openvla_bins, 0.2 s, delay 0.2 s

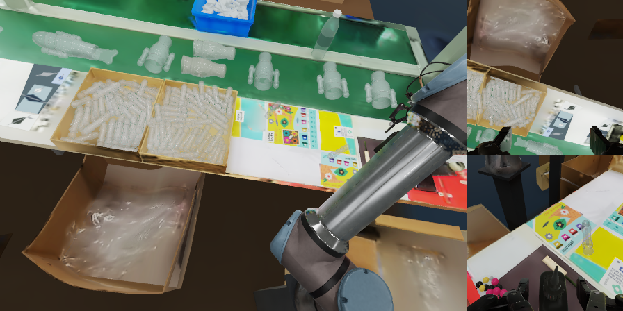R 549 -61 870, -58 70 42, -62 -71 32, 59. L -456 -50 356, -21 0 98, -97 15 -21, 88. Camera 757, 11 -48 -87

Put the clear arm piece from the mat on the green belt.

131 114 103 141 149 123 170 128 128 128 128 128 128 255
